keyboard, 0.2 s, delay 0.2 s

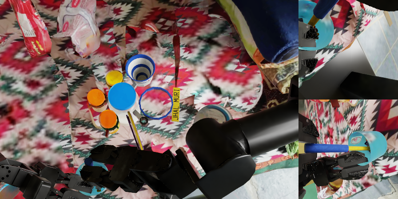R -144 667 84, -77 62 16, -37 -22 -90, 19. L -178 797 18, 68 70 -21, -37 8 -93, 7. Camera 865, 0 94 35, 100 0 0

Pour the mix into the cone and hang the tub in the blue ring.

R> d6 w7 x19 L> x7
